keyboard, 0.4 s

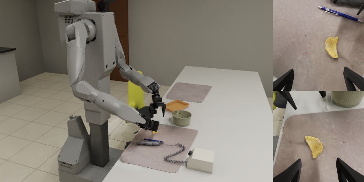R 114 793 1485, 33 54 77, 90 6 -43, 52. L 158 784 1632, 9 74 -67, -99 0 -13, 76. Base. Camera 884, 0 34 94, 100 0 0

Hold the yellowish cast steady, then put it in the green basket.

R> d8 f20 w16 i1 q5 x1 L> a5 r8 s34 k1 e4 x1
